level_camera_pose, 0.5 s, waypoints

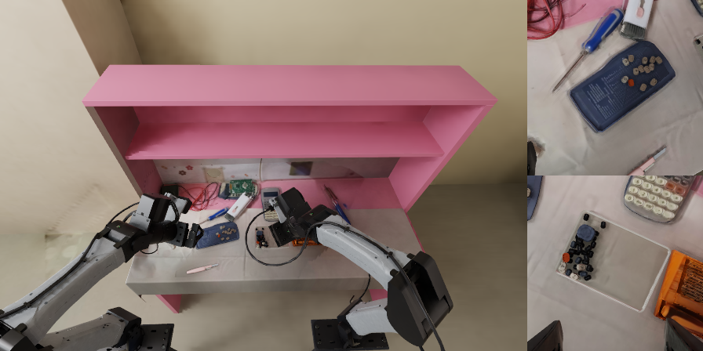R 72 740 404, -24 89 38, 87 2 50, 61. L -227 709 391, 32 79 52, 93 -15 -34, 98. Camera 873, 1 76 65, 100 -2 0
R518685351476589538587502550061 L443677348532579552593485466098

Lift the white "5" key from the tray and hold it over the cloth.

R514688351475589538585502553060 L446680348533579551592484465098
